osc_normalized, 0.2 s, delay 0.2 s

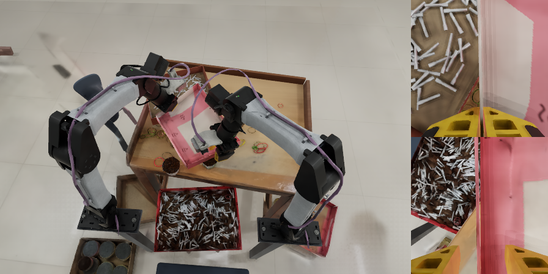R 197 -43 177, -18 31 -94, 86 51 0, 35. L 385 126 174, 35 -29 -89, -64 -77 0, 2. Camera -177 -38 881, 52 4 -85, 7 -100 0

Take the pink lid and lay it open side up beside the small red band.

[0.000, 0.000, 0.000, 0.000, 0.000, 0.000, 1.00, 0.000, 0.000, 0.000, 0.002, 0.004, -0.003, 1.00]
